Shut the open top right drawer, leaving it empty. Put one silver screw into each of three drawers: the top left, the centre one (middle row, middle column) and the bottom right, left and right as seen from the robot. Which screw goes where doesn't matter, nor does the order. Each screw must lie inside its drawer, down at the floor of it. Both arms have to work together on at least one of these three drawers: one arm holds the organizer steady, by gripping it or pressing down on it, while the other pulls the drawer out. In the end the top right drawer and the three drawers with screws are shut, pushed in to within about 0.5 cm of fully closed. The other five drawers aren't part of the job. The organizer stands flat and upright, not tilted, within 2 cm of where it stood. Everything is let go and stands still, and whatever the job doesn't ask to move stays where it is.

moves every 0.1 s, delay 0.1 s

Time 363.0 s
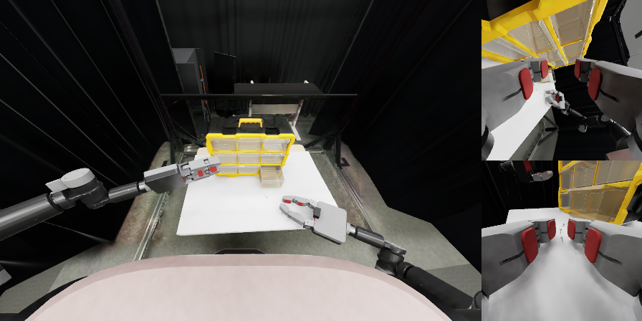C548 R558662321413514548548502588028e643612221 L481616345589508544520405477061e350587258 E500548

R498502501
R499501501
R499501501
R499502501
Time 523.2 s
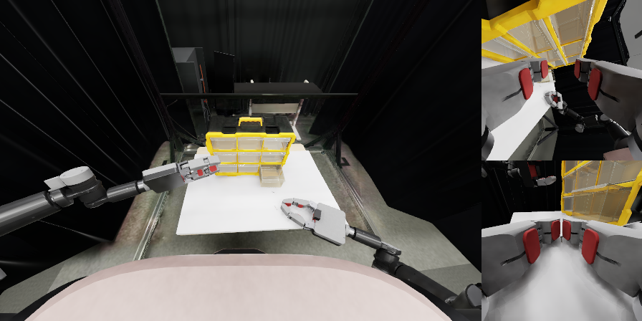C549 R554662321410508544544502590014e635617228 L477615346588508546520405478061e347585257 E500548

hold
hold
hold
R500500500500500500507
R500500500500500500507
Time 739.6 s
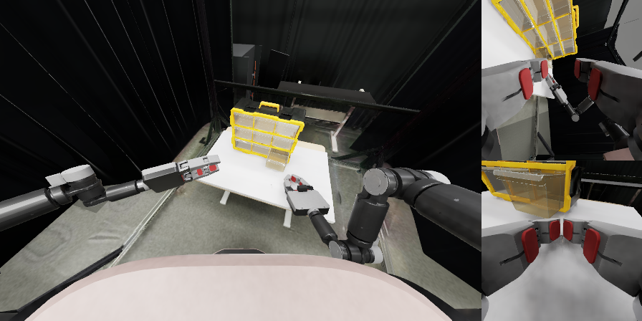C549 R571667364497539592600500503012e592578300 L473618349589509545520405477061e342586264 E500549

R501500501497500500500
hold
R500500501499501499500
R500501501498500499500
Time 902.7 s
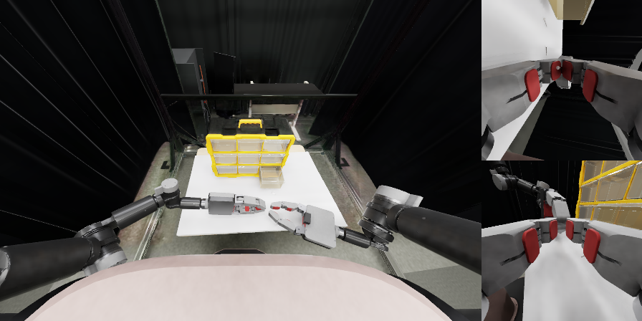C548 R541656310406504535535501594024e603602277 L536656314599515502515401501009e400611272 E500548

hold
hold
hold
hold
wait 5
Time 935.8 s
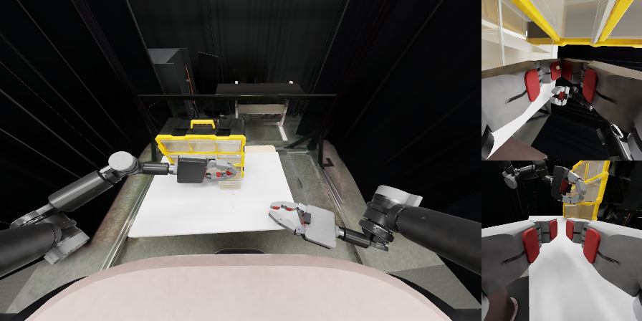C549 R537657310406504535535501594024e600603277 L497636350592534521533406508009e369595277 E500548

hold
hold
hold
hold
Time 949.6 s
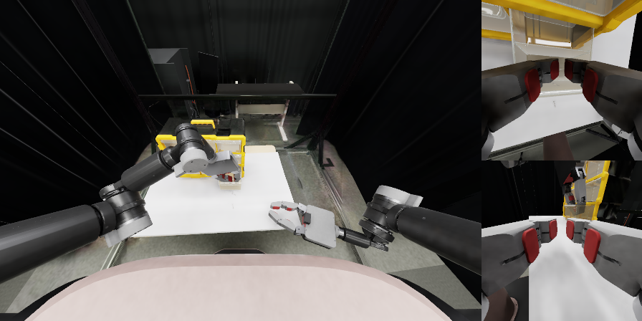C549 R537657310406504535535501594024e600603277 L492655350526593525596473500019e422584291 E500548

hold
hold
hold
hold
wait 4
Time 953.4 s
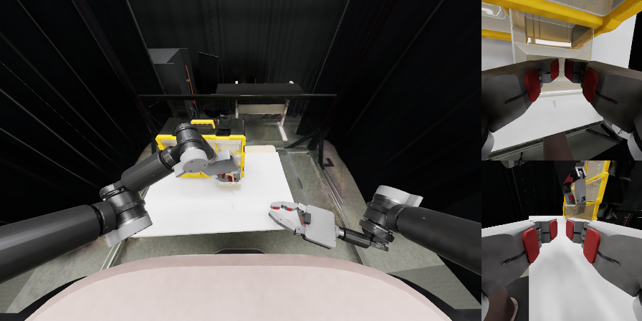C549 R537657310406504535535501594024e600603277 L492655350526593525596473500019e422584291 E500548

hold
hold
hold
hold
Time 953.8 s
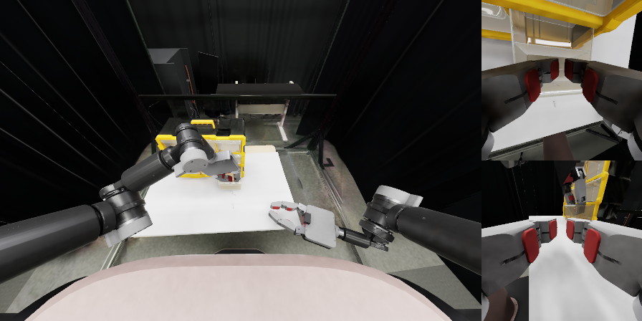C549 R537657310406504535535501594024e600603277 L492655350526593525596473500019e422584291 E500548

hold
hold
hold
hold
hold
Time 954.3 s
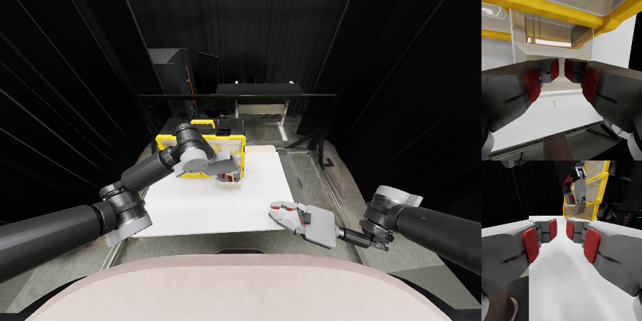C549 R537657310406504535535501594024e600603277 L492655350526593525596473500019e422584291 E500548

hold
hold
hold
hold
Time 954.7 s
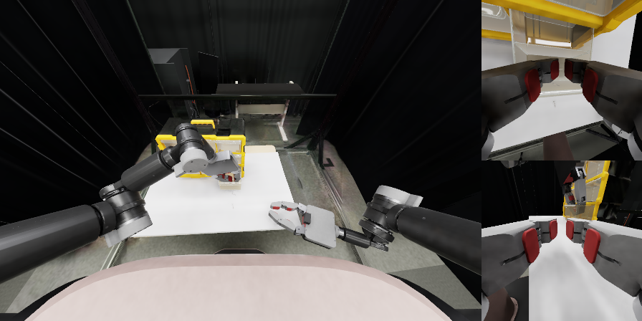C549 R537657310406504535535501594024e600603277 L492655350526593525596473500019e422584291 E500548

hold
hold
hold
hold
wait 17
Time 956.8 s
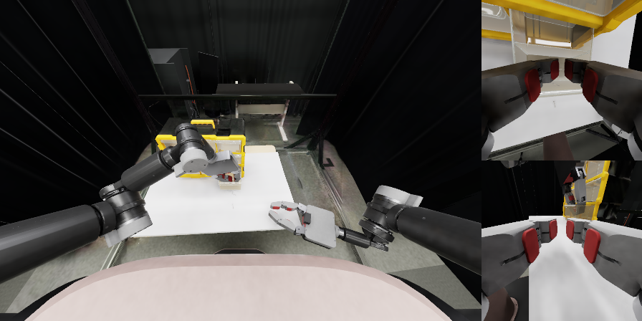C549 R537657310406504535535501594024e600603277 L492655350526593525596473500019e422584291 E500548

hold
hold
hold
hold
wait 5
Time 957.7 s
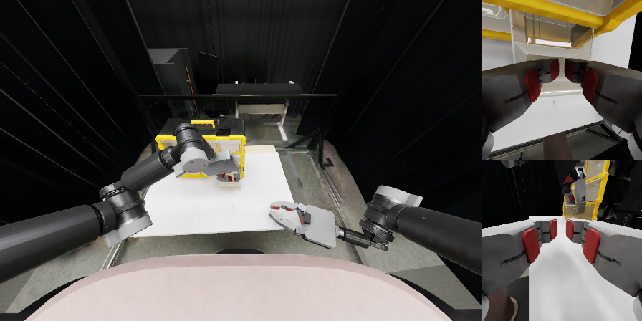C549 R537657310406504535535501594024e600603277 L492655350526593525596473500019e422584291 E500548

hold
hold
hold
hold
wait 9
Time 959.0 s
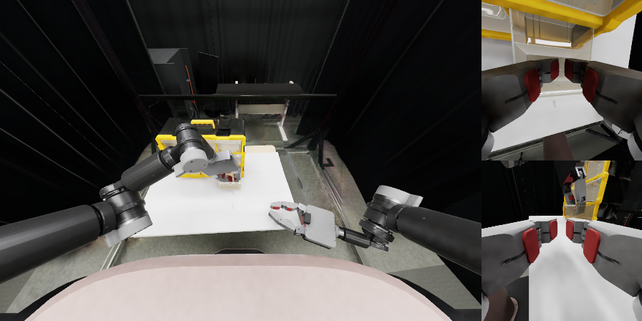C549 R537657310406504535535501594024e600603277 L492655350526593525596473500019e422584291 E500548

hold
hold
hold
hold
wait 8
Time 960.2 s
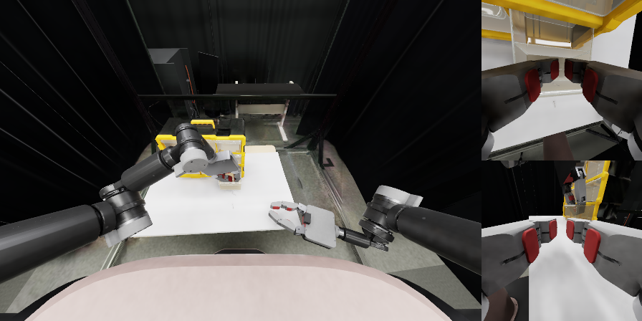C549 R537657310406504535535501594024e600603277 L492655350526593525596473500019e422583291 E500548

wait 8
L500494500
L499488500
L499487501
L499487500
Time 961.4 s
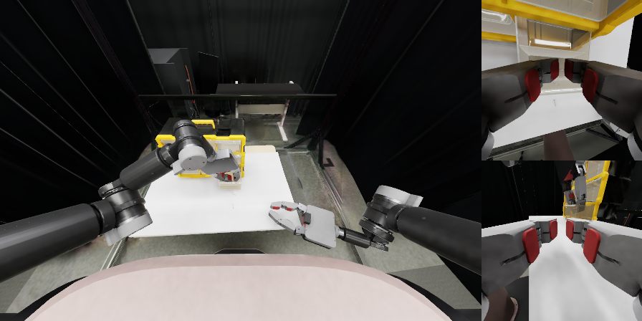C549 R537657310406504535535501594024e600603277 L492652350526593525596474500019e422582292 E500548

L499486499
L499485500501500499500
L500486500
L499487498500500498500
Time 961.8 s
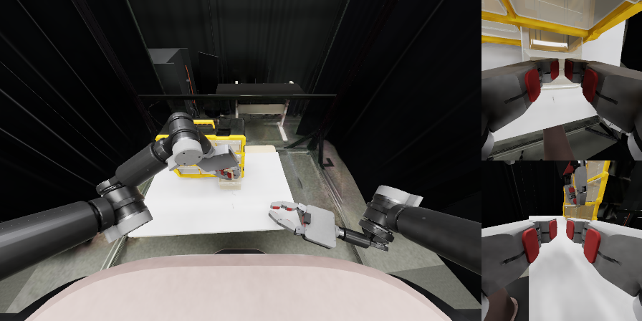C549 R537657310406504535535501594024e600603277 L492646350526593526596473499019e422580293 E500548

L499487497
L498487497
L499486497500501499500e493494504
L499490498e491495504
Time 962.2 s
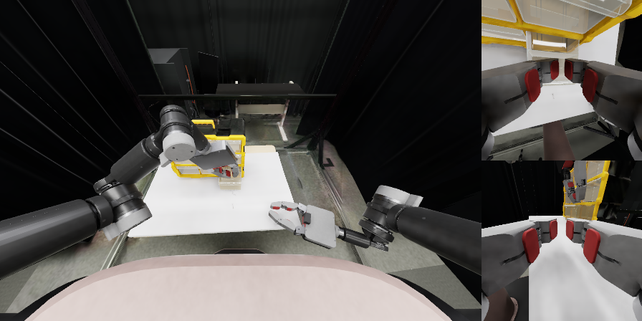C549 R537657310406504535535501594024e600603277 L491640348528592526596471499019e421578293 E500548

L498496494
L499499488
L499499486
L498499486
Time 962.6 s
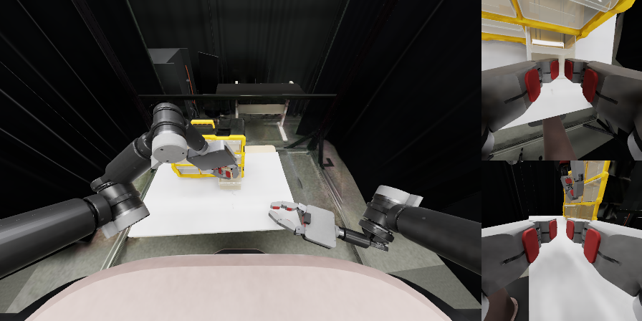C549 R537657310406504535535501594024e600603277 L491638344529592525595470499019e420578294 E500548

L499499486
L500500492
L500501492
L499502490
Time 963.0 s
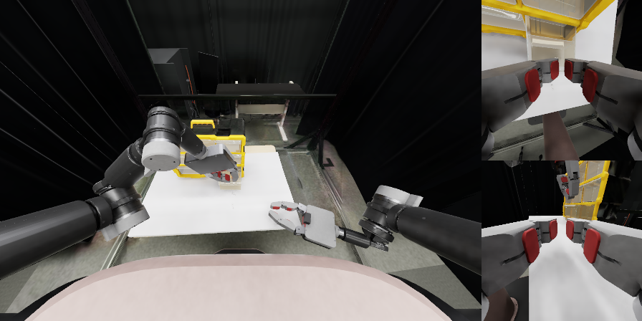C549 R537657310406504535535501594024e600603277 L491638340529592525595470499019e420580293 E500548

L499502489
L499502490
L499502490
L499502491
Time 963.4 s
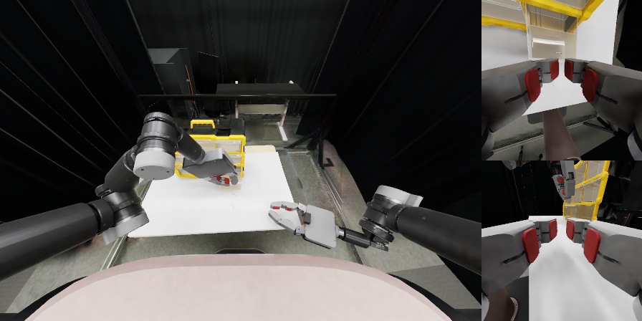C549 R537657310406504535535501594024e600603277 L490638335529592525595470499019e419583292 E500548

L500502493501500499500
L500501496
L499503497
L499505498501499500500e503510494
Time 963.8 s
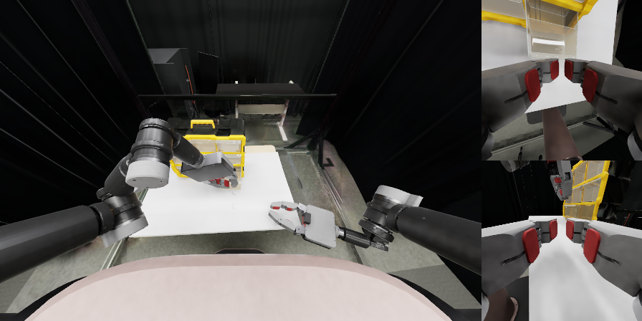C549 R537657310406504535535501594024e600603277 L490639333530592526595469498019e419586291 E500548

L499506498e504512493
L501506497501499499500
L500505498
L499504498
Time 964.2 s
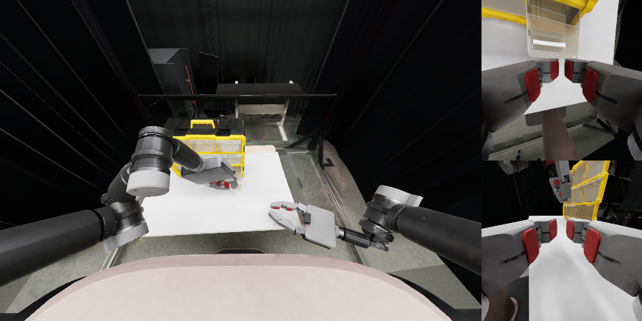C549 R537657310406504535535501594024e600603277 L490641332530591528595469499019e419589289 E500548

L500504499
L500504499501500499500
L499503499e503510493
L499503499e506508493
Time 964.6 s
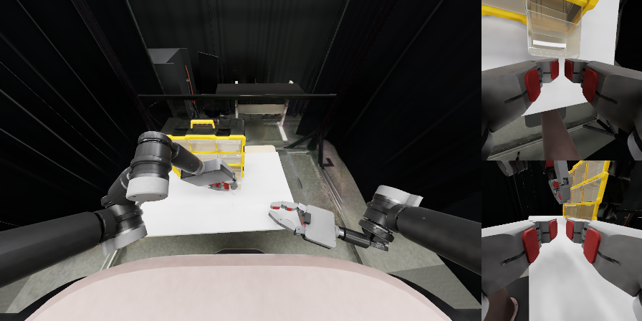C549 R537657310406504535535501594024e600603277 L490642332531591529595468499019e419591288 E500548

L501503498
L500503499501499500500
L500502499
L500503498
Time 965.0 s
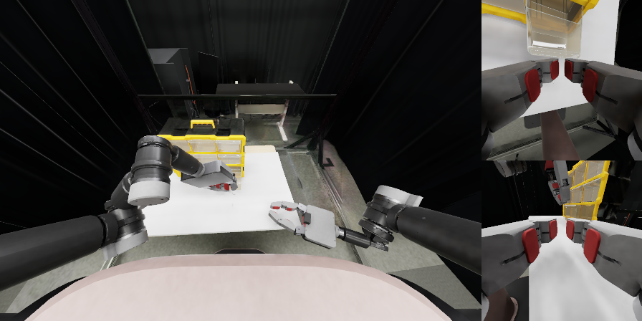C549 R537657310406504535535501594024e600603277 L490643331531590530595468499019e420594286 E500548

L500503499
L499503499
L499502499501500499500e504508493
L500502499e505509492
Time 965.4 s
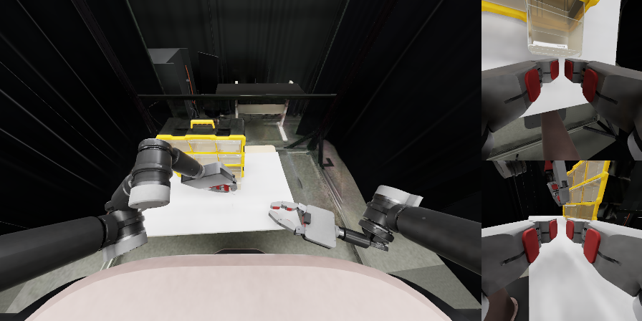C549 R537657310406504535535501594024e600603277 L489644331531590531595468499019e420595285 E500548

L501503498
L500502499
hold
hold
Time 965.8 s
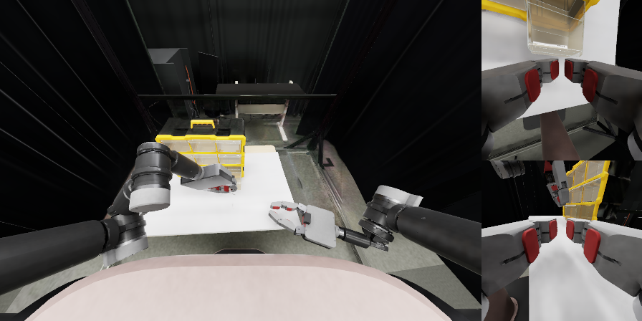C549 R537657310406504535535501594024e600603277 L490645331532590531594467499019e421597284 E500548

hold
hold
hold
hold
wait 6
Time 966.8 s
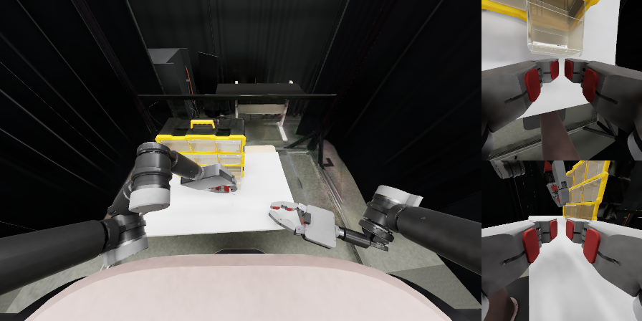C549 R537657310406504535535501594024e600603277 L490645331532590531594467499019e421597284 E500548

hold
hold
hold
hold
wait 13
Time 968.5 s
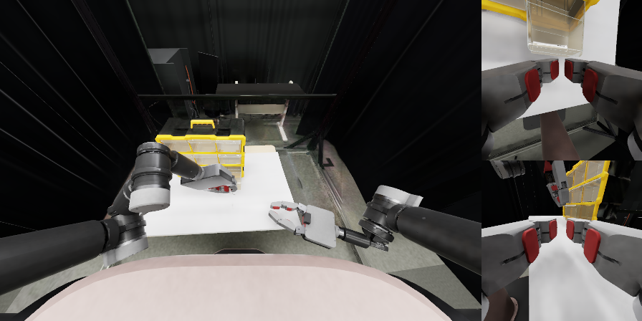C549 R537657310406504535535501594024e600603277 L490645331532590531594467499019e421597284 E500548

hold
hold
hold
hold
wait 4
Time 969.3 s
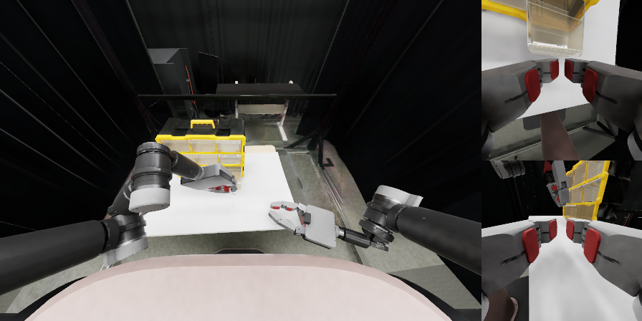C549 R537657310406504535535501594024e600603277 L490645331532590531594467499019e421597284 E500548

hold
hold
hold
hold
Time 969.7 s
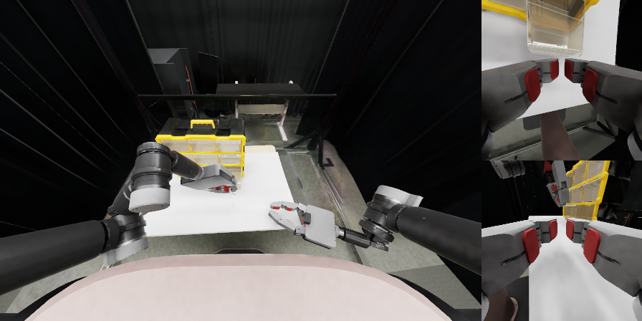C549 R537657310406504535535501594024e600603277 L490645331532590531594467499019e421597284 E500548

hold
hold
hold
hold
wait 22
